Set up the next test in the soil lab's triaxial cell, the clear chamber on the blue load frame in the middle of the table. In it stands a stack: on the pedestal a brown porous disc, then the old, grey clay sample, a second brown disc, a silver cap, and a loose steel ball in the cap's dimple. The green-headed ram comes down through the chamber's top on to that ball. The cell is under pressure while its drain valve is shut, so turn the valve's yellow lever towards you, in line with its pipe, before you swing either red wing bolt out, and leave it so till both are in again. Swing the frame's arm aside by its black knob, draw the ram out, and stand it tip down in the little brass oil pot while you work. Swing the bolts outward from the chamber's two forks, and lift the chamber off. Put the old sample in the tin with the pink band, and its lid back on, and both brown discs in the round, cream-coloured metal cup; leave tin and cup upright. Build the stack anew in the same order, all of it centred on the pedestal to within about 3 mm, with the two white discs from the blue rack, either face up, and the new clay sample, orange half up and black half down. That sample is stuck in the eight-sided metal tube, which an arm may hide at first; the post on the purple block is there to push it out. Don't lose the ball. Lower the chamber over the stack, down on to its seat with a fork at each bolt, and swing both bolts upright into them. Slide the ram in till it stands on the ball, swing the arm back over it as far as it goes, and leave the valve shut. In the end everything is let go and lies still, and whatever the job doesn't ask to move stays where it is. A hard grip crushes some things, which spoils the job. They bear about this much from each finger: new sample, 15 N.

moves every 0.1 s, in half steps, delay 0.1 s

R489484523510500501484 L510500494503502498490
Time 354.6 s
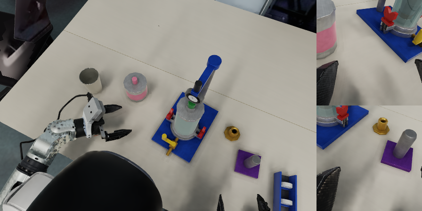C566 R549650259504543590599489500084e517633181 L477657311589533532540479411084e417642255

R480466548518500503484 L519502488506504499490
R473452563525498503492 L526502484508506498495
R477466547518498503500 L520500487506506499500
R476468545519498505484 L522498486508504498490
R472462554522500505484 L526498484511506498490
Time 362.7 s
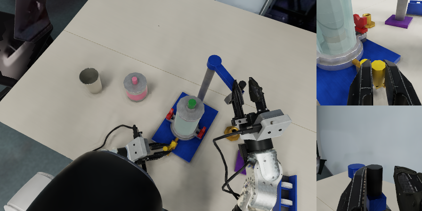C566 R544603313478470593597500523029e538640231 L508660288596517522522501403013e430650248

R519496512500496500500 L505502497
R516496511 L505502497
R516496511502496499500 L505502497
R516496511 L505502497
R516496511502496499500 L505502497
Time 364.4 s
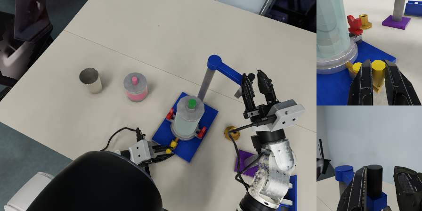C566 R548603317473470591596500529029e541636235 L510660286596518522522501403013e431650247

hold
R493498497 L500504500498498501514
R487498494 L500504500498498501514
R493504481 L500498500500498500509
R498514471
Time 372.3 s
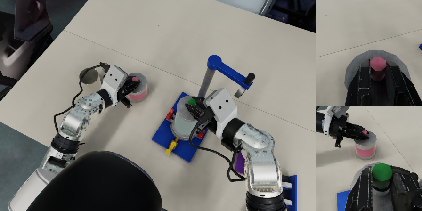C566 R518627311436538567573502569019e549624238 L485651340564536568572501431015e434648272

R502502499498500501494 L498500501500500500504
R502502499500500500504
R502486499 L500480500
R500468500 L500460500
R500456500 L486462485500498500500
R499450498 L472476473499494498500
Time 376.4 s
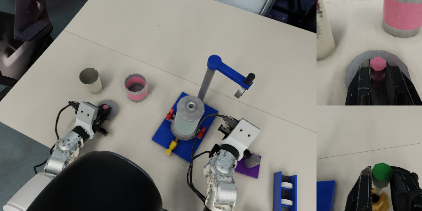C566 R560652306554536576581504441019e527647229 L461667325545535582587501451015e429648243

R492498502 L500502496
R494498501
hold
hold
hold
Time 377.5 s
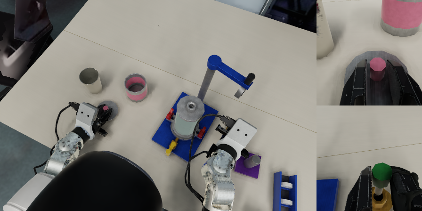C566 R559653306554536576581503442019e526647229 L462667324546535582587501451028e429648243

R499528503499498498500
R498524504
R498514504
R499514503
R497516502
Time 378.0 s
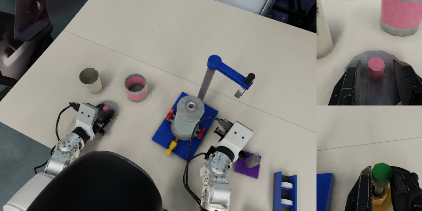C566 R559658306554536576581502441019e526647227 L462668324545535582587501451035e429648243

R498518501
R498518504
R498512504
R499508503
R498504501
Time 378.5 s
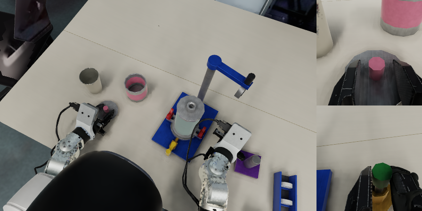C566 R559660306554536576581502441019e525648227 L462668324545535582587501451035e429648243

R498504501
hold
hold
hold
hold
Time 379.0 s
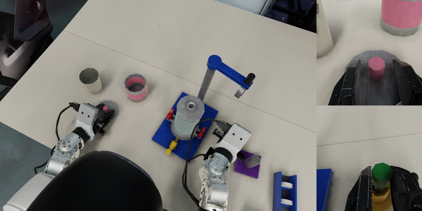C566 R559661306554536576581502442019e525648227 L462668324545535582587501451035e429648243

hold
hold
R500500500498500501519
R501498502500500500519
R500500500500500500512
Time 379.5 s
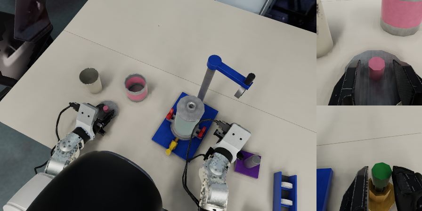C566 R559661306553536576581502442031e525648227 L462668324545535582587501451035e429648242

hold
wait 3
R491490489 L493492485
R484480477 L484484470
R476472468 L479474461
R474472465 L479468461
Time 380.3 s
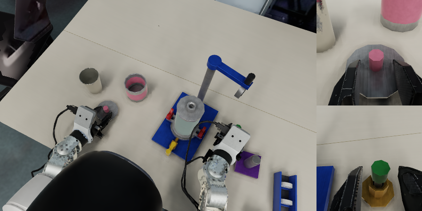C566 R558659304553536577582502442037e524648225 L459667321544536582588501452035e428646239

R462482465502492499500 L480466463
R454494463503486498500 L480466463
R452498468506484499496 L519470477502512496500
R455496476506484499500 L556478489502522496500
R458492481506484499500 L583488494502528496500
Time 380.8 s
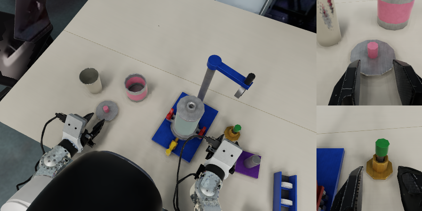C566 R550658296549535580585502448035e522649215 L458661314547535581586501449035e426642233

R471494487506488499500 L561496493502522499500
R471496487506490499500 L560498491500522500500
R470498486506488499500 L569496493502524499500
R465500481505486497500 L583494494501528497500
R472498489504490500500 L561498493499522498500
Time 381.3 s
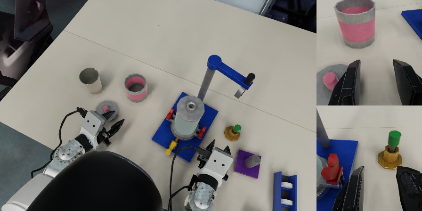C566 R543657292541532585590502456034e521648209 L474658313562531572575501434035e426645239

R471498494504490500500 L560502491498522501500
R467500497504490500500 L567500491500524500500
R464502494503488498500 L577496492502528499500
R472502496503490498500 L558502491499520498500
R475500501503492501500 L550504490497518499495
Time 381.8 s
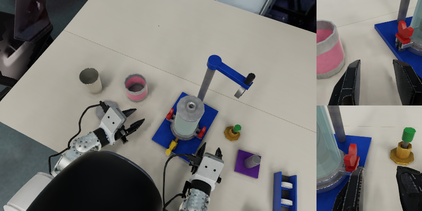C566 R537657291535529589593502463034e521648205 L488656313575528560563501422035e429649248

R477502505503492501500 L545502493498516501495
R478506506500494500500 L544502494500516500500
R483506506502494499500 L534504493498512501500
R486506504 L527502495500510500500
R488506503500496500500 L526500496500510500500
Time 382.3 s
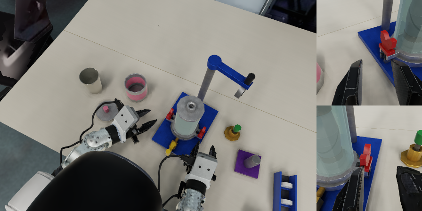C566 R533657293530527591595502468034e521648205 L497656312581528552554501416031e432651253

R489506502 L521502496500508500500
R489506502501496502500 L520500497500508500500
R489506502 L518500496500508500500
R489504502 L520498497500508500500
R491504501 L512500497
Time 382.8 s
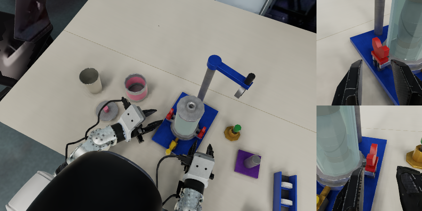C566 R531658293528526592595502470034e521648205 L502656312584527548549501413031e433651256

R494504499 L508502498
R496504498 L503502498
R498506497
R498506497
R499506498
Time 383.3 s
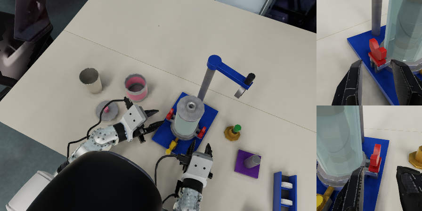C566 R530658294528526593596502471034e520648205 L503656311584527547548501412031e434651257

R499502498
hold
hold
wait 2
R506502513 L513504506
R511506529 L526506512
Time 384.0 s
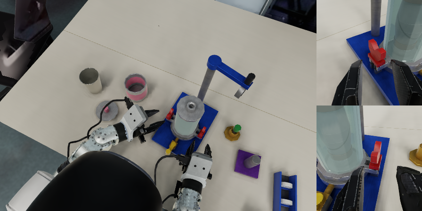C566 R530658294528526592596502471034e520648206 L503656311585527546548501412031e434652258

R517512539500498500500 L535510519
R517518539 L537514517
R512514523 L522512510
R505508511 L509506504
R512502497 L490500506
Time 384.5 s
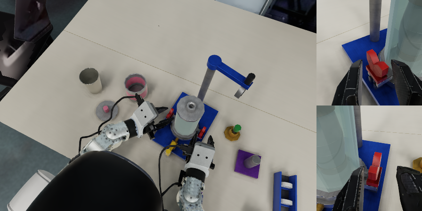C566 R533660300528526593596501471034e521649211 L509658314585528545547501412031e439652261

R522498489 L481496514
R528500485 L472496519
R530500484 L470498521
R524500490 L475500517
R521502492 L480502517
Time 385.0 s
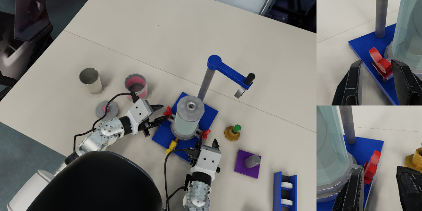C566 R537661298527527593596502472034e523648209 L506658316585528544546501411031e437652262

R519504493 L482504513
R521508492 L481506514
R519508493 L483504515
R516510492 L485506514
R516512492 L485506514
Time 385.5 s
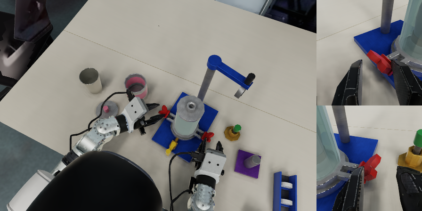C566 R539661296527525593596502472034e524647207 L503660318585528544546501411031e435651262

R518514491 L485508514
R515514493 L486506511
R511510495 L489502509
R508506498 L491500508
R508504498 L493500507
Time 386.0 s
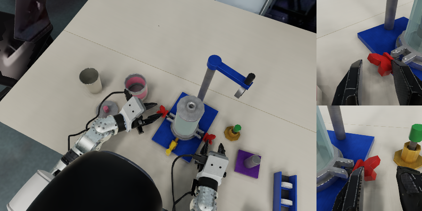C566 R541663295527525593596502472034e524647206 L501661319585528544546501411031e435651262

R508504498 L494500506
R506504499 L494498506
R504502500 L494498506
L496498505
hold
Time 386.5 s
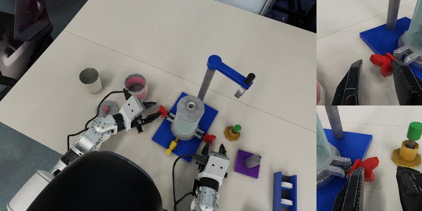C566 R542664295527526593596502471034e524647206 L501661320585527545547501412031e435651262

hold
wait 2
R496484490 L491484494
R493466481 L484468489
R484448486497484499500 L497456483502512492508
R481442495494470499500 L514456480506522482508
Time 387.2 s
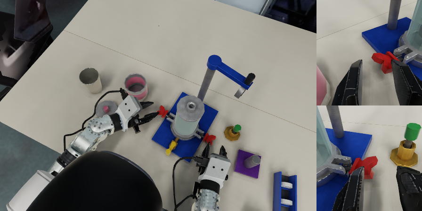C566 R541661293526527593596502473034e526646205 L498659319585528546547501412033e433651262

R475442501492460498505 L521462477505528478514
R471444502491456501505 L522462479507528477510
R471444499491456501507 L522462479505528478515
R473446498489458502505 L521462477504528476510
R471444499489458502507 L521462477504528476514
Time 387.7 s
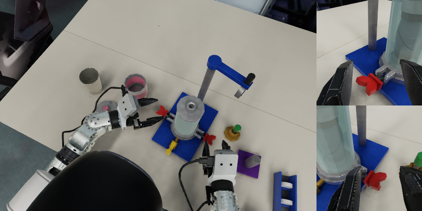C566 R537649293499534594600498501041e537639205 L502651315595513529529498404054e433650264

R473446498489458502505 L521462477506528475510
R476448496489458502507 L521464477507528477515
R476448496489458502505 L520464476507528477510
R482450497489458502507 L522464475504528476514
R483450496487460501505 L522464475504530476510
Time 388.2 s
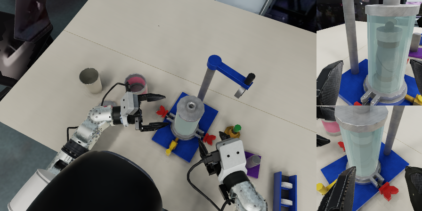C566 R531637293469541586594499534052e548629210 L505643310600496509509499400076e436650268

R493468497492476502500 L516476483502520485506
R501486497495490503500 L508490490502510492500
R503500498 L503496493
R506496501 L504496495
R507494503 L504496495
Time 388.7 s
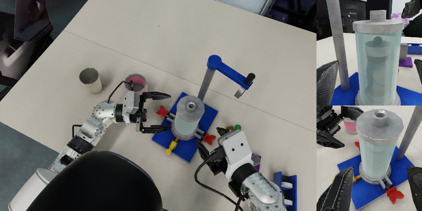C566 R528633293456545578588502548056e552624214 L507640308599488499499500400083e439650271

R508494502 L502496496
R507494503 L503496498
R504494502 L502496499
R503496501
hold
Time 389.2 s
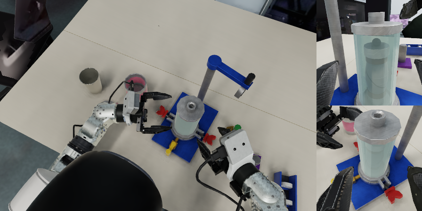C566 R529633293457545578588502548056e552623214 L507640308599487498498501400083e439650271

hold
hold
hold
L522496498
L540494497
L549496496
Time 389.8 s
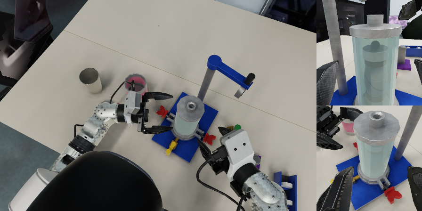C566 R529632293457544578588502548056e552623214 L509639307599486497497501400083e440650271

L531504497
L525506499499500506495
L523506500499500503495
L525504499
L521504499
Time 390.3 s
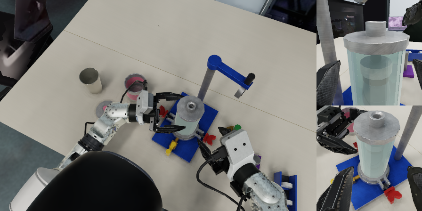C566 R529632293457544578588502548056e552623214 L516638307599486497497500400079e444650273

L518502498
L518502498
L519502500
L519502500
L512504500
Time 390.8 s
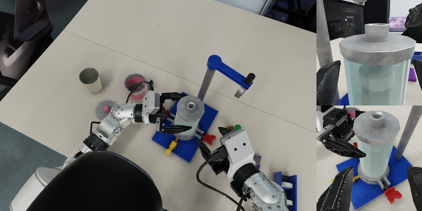C566 R529632293457544578588502548056e552623214 L520637306599486497497500400079e447650273

L506506499
L503504501
L503504501
L502504499
L502504499
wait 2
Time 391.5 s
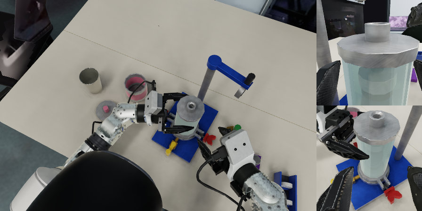C566 R529632293457544578588502548056e552623214 L521638306599487497497500400079e448650274

hold
hold
L500500500500500500472
L500498500500500500472
L500498500500500500484
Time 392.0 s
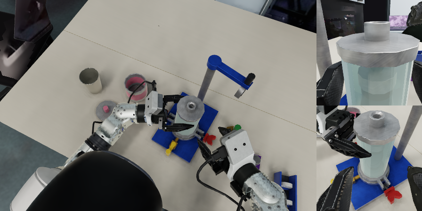C566 R529632293457544578588502548056e552623214 L521638306599487497497500400066e448650274

L500500500500500500487
L500500500500500500487
L500500500500500500487
L500488500
L500478500
L500456500
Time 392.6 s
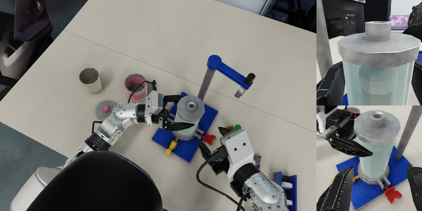C566 R529632293457544578588502548056e552623214 L522638307599488498498499400064e448650274

L499436498
L498414497503502493490
L498406501503500493490
L497408499503500493490
L497410499502500492490
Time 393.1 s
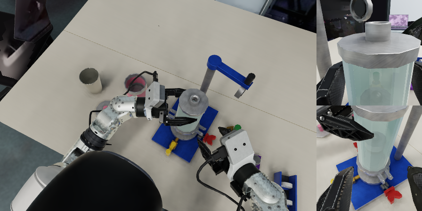C566 R529632293457544578588502548056e552623214 L522626306600491497497499400064e447648278

L497410499500500493490
L497410502500500493490
L496412500
L494414501
L494440501
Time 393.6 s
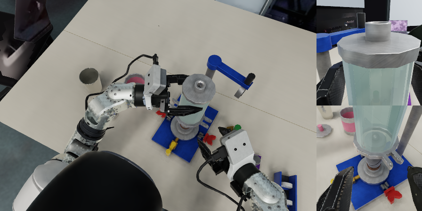C566 R529632293457544578588502548056e552623214 L522610306599490497497499400064e450644285

L495466503
L495486503
L495484503503500493490
L497482502503500493490
L497482502503500493490
